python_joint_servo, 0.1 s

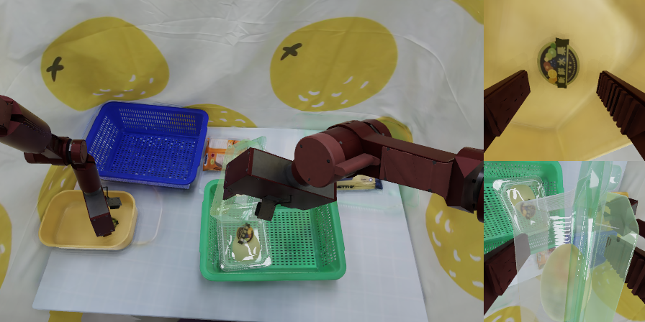R joints 78 101 -44 -106 21 -34 32, 324 -13 324, 14 47 -87, -1 88 47, 71. L joints 146 -93 -79 -104 -3 -30 -112, 359 378 42, -16 15 -98, -86 -51 6, 61. Camera 64 -19 890, 52 3 -86, 6 -100 0
right.servo_j([1.360, 1.757, -0.775, -1.848, 0.371, -0.586, 0.564])
right.gripper.move(0.071)
left.servo_j([2.544, -1.615, -1.373, -1.808, -0.055, -0.519, -1.961])
left.gripper.move(0.061)

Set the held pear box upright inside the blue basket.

right.servo_j([1.359, 1.753, -0.777, -1.844, 0.367, -0.588, 0.560])
right.gripper.move(0.031)
left.servo_j([2.371, -1.622, -1.367, -1.833, -0.026, -0.661, -1.960])
left.gripper.move(0.092)
